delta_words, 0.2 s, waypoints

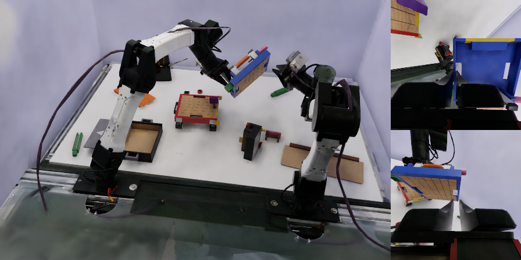R 277 594 1051, -66 -20 72, 69 -53 48, 14. L 124 667 1050, 58 81 -7, 75 -49 44, 6. Camera 863, 0 63 77, 100 0 0

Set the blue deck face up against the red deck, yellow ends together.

R right 3 up 21 away 13 tipaway 3 cw 3 close 1 L right 10 up 17 near 2 cw 1 tipright 4 close 6
